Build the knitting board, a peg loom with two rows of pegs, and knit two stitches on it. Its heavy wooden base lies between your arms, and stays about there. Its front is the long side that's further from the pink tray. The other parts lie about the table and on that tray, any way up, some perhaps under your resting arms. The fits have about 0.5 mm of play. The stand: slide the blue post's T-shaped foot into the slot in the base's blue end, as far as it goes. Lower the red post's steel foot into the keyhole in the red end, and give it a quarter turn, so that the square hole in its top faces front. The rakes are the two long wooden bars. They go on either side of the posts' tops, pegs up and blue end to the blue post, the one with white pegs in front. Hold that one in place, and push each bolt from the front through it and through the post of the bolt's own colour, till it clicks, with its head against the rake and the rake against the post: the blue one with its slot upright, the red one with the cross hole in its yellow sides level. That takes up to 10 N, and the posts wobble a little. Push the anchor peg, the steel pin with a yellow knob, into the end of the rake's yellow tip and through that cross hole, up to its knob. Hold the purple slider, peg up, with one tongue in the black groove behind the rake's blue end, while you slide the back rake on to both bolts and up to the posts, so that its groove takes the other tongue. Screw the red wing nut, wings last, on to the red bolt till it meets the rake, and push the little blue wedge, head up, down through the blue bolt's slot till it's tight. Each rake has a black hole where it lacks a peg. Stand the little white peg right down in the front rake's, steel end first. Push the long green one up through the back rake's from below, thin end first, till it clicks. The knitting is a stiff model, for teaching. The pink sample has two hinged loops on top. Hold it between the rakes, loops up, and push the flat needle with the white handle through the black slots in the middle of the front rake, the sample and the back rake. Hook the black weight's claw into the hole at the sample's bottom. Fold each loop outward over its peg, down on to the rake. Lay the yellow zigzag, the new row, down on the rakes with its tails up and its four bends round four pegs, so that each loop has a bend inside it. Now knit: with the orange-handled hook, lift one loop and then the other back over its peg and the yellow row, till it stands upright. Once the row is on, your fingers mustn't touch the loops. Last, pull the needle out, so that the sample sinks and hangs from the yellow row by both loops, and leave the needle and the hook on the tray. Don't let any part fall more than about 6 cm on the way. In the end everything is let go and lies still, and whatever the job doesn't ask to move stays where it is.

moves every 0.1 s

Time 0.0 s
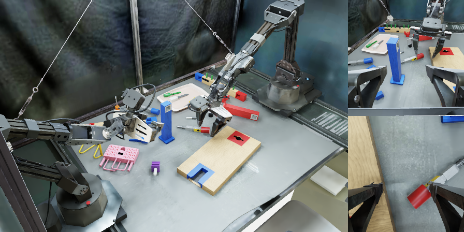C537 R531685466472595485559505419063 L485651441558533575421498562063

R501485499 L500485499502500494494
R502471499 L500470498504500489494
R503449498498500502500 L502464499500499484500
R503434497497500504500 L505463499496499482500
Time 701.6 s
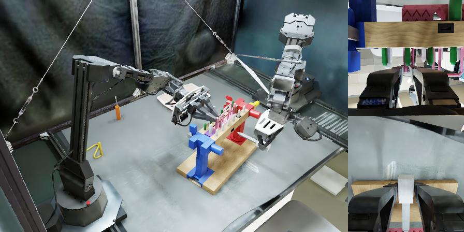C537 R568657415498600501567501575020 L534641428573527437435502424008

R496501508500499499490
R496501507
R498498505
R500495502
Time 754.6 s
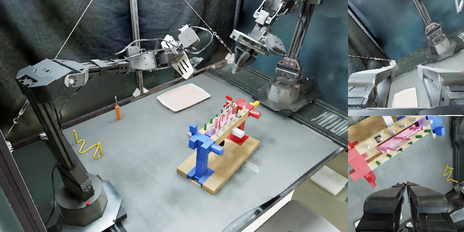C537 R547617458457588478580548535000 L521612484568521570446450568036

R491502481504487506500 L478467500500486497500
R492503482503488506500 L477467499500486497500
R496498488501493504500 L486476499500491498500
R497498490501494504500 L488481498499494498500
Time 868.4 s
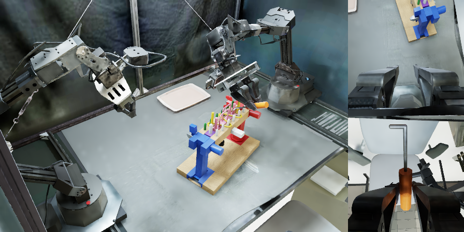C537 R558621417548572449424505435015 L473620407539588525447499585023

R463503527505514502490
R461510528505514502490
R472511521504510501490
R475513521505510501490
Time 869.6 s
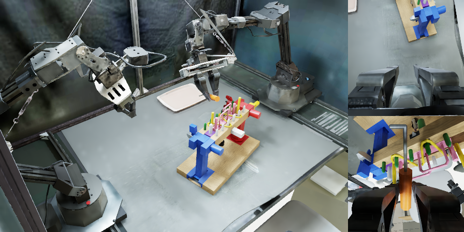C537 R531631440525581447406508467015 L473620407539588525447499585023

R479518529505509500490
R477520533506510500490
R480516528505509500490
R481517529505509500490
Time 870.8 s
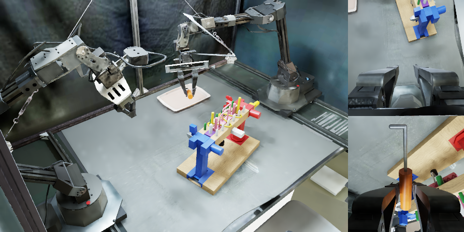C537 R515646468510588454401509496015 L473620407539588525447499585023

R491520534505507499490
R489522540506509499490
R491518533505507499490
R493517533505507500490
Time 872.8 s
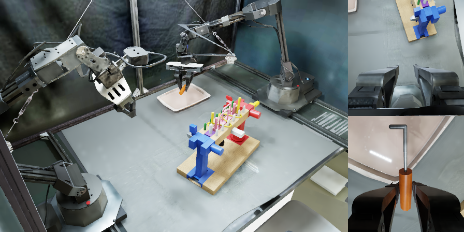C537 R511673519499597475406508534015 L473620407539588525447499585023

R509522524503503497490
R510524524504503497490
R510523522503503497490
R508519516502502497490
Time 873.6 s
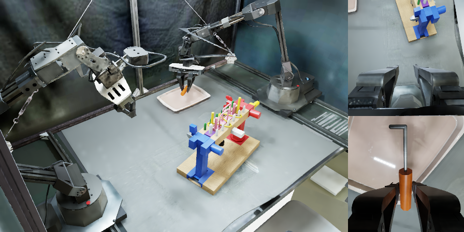C537 R513679526497598478408506538015 L473620407539588525447499585023

R509521510501501496490
R509522509501501496490
R509521509501501496490
R508518508501500496490
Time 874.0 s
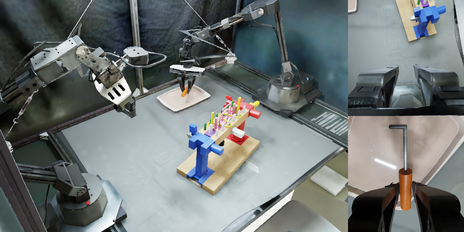C537 R514682528497598479408506539015 L473620407539588525447499585023

R507515508501500496490
R508515506501500495490
R507514505501500496490
R507514505500500496490
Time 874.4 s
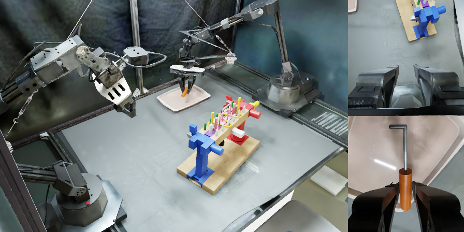C537 R514682528497598479408506539015 L473620407539588525447499585023

R507513505500500496490
R507513505500500496490
R507513505501500496490
R507513505501500496490
R507513505500500496490
R507512504500500496490
R507512505500501496490
R508513505500500496490
R507513505500500496490
R507513505501500496490
R507513506501500496490
R507513505500500496490
R507513505500501496490
R507513505500501496490
R507516505500500496490
R507520505501500496490
R507522505501500496490
R507522505500500496490
R507521505500500496490
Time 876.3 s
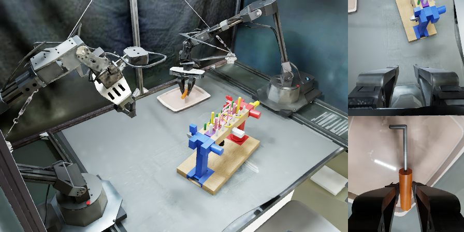C537 R514685528497598479408506539015 L473620407539588525447499585023

R508520504500500496490
R508521505500500496490
R508520504500500496490
R508518505501500496490
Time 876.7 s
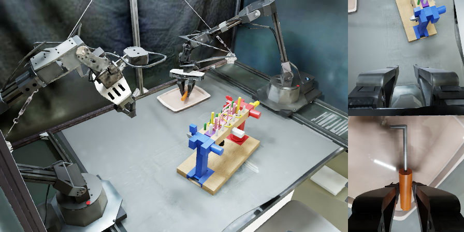C537 R514687528497598479408506539015 L473620407539588525447499585023

R508515505501500496490
R508514504500500496490
R508513504500500496490
R508513504500500496490
R508513505500501496490
R508514505500500496490
R508514505500500496490
R508513504500500496490
R508513505500500496490
R508513505501500496490
R508514505501500496490
R508513505500500496490
R508513504500500496490
R510516505500501495490
R512518506500501494490
R514520506500501493490
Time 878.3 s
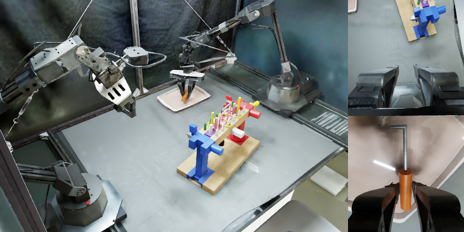C537 R514688528498598479408507539015 L473620407539588525447499585023

R514520507500501493490
R514520507500501494490
R514519507501500494490
R512517506501500494490
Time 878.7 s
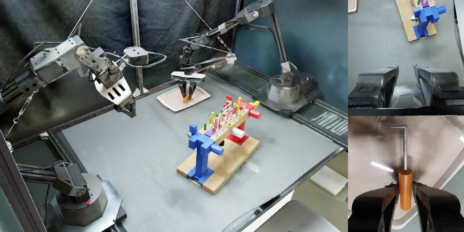C537 R516691529500598479408509539015 L473620407539588525447499585023

R511515505500500495490
R510514504500501495490
R509513505500501496490
R509513505500500496490
R509512505500500496490
R509512504500500496490
R509512504500500496490
R509512504500500496490
R508512505501501496490
R508511504500500496490
R507510505500500496490
R507510504501500497490
R507511505501501497490
R507511504501501496490
R507510504501500496490
R507511505501500496490
R507511504501500497490
R507511504501500497490
R507510504501500497490
R507510504501500497490
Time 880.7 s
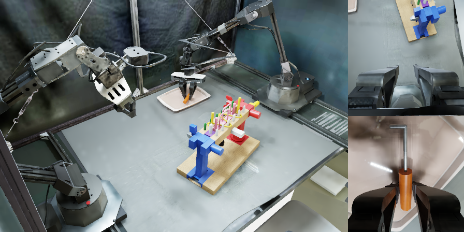C537 R516691529501598479409510539015 L473620407539588525447499585023

R507510504501500496518
R507510504501500496518
R507511504501500497514
R505512504
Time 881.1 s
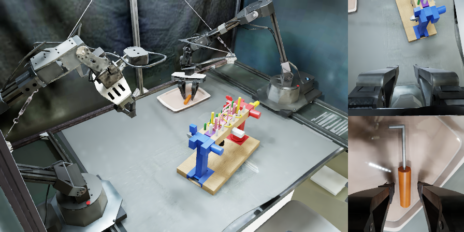C537 R517691529502598479409511539030 L473620407539588525447499585023

R505512504
R504511505
R504511504
R505511505
R505512504
R504511505
R505512505
R504512505
R503511505
R505512504
R504511505
R505512505
R504511504
R505512504
R505512504
R505512504
R499493505501500500500
R494474506501500502500
R493456508
R490442510501500503500
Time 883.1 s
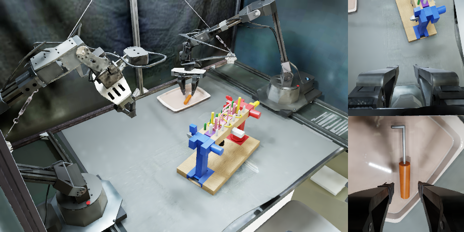C537 R517683530503598479408511539031 L473620407539588525447499585023

R490437498502495502513
R490436487503492502513
R491441469504486502507
R492446455505483502500
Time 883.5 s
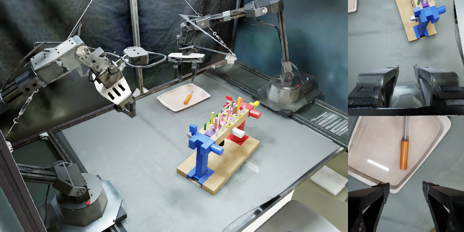C537 R514664525505598482405510529044 L473620407539588525447499585023

R495457454506483501500
R497465458506485502500
R498470463505486502500
R498478477503491502500
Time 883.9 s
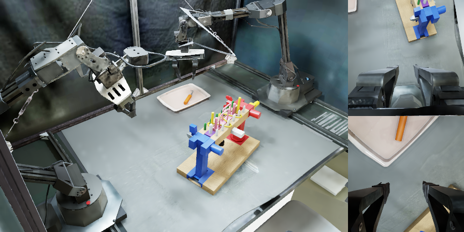C537 R514654510508599489401510511044 L473620407539588525447499585023

R501480475503492502500
R501480471504490503500
R502477464505488503500
R502482471504491502500
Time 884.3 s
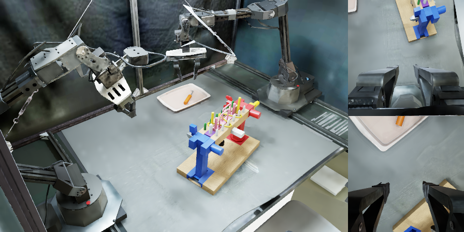C537 R515649501509599494400508499044 L473620407539588525447499585023

R503483472504491502500
R504483472504491503500
R506483465505489503500
R505487471504491502500
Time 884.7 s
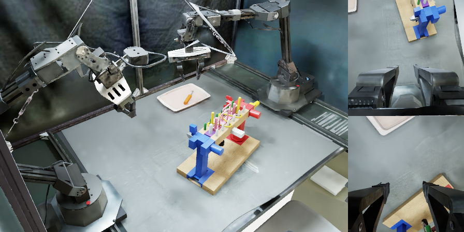C537 R518644491507600499401507488044 L473620407539588525447499585023

R507487471503491502500
R508488470504491502500
R509487465505489503500
R507491471503491502500
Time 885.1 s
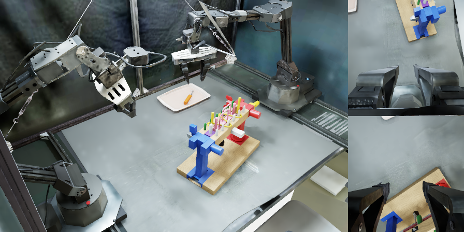C537 R521640480505600503403506476044 L473620407539588525447499585023

R509492471503491502500
R510491471504491502500
R513489465505489503500
R511492472503492502500
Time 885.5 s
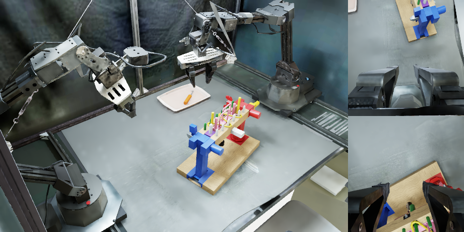C537 R526637470503600508406505466044 L473620407539588525447499585023

R512493472503492503500
R512493472504492504500
R517491466504490504500
R514493472503492503500
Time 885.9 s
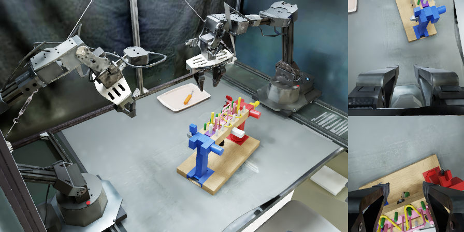C537 R531634460499599511410504456044 L473620407539588525447499585023

R514495474502492503500
R515494473503492503500
R519494468503491504500
R516495473502493503500
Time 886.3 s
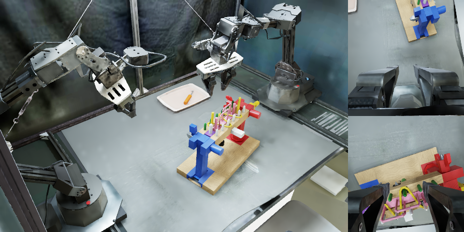C537 R537633451495599514415503447044 L473620407539588525447499585023

R517497473502492503500
R518497473503492504500
R522498468503491505500
R518498475502493504500
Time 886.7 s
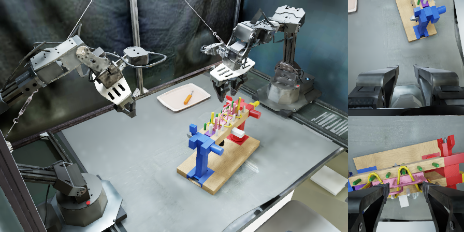C537 R544632442491598516421502438044 L473620407539588525447499585023

R518501475501493503500
R518505474502493504500
R521508470502491505500
R518505475501493504500
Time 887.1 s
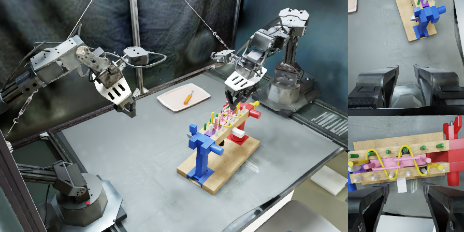C537 R551634434486598517427502431044 L473620407539588525447499585023

R513511480501495503500
R506517485501496503500
R505520485501496503500
R507520487501496502500
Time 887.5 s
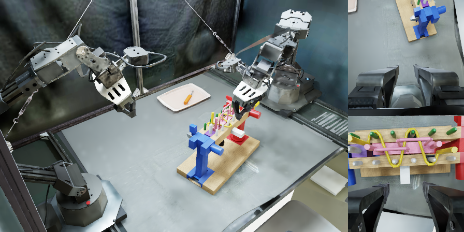C537 R554639429483597516431500427044 L473620407539588525447499585023

R505517492501498502500
R502516497
R499513500
R499511500
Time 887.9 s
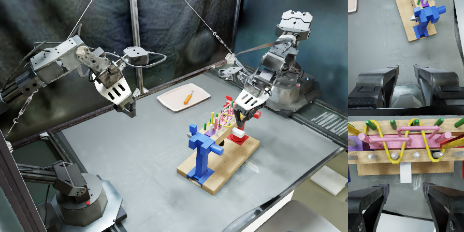C537 R555644428482597517432500427044 L473620407539588525447499585023

R499509500
R499509501
R499507501
R498506501
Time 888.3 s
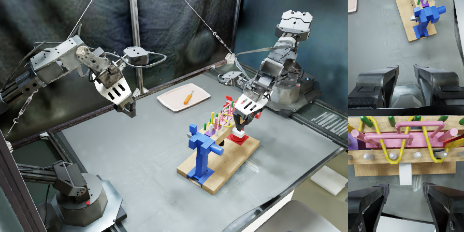C537 R555648428482597517432501426044 L473620407539588525447499585023

R498502500
hold
R499498500
R499498500
R499498501
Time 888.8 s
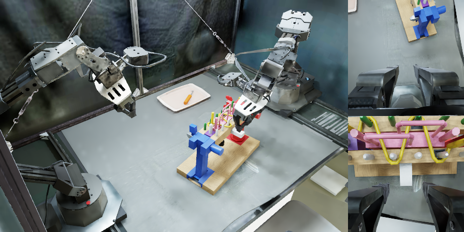C537 R554649428482597517432500426044 L473620407539588525447499585023

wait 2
R500498500
R499497500
R500498500
R500498500
R500498500
R500498499
R500498499
R500505501500499500500
R498511502
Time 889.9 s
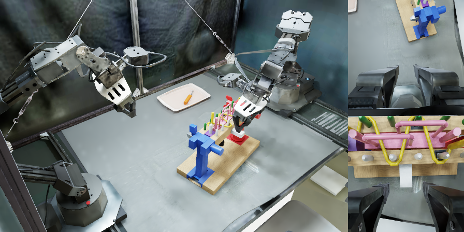C537 R554650428482597517432501426044 L473620407539588525447499585023

R498509502
R498508502
R497508503499499501500
R496507503
